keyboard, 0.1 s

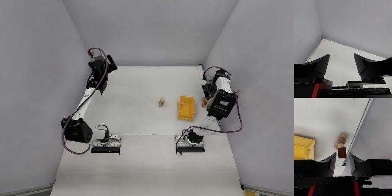R 508 867 496, 9 98 20, 96 -14 23, 47. L -274 626 610, -18 19 96, 94 -24 23, 92. Camera 967, 0 87 49, 100 0 0

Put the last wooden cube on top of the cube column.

R> d1 r9 s1
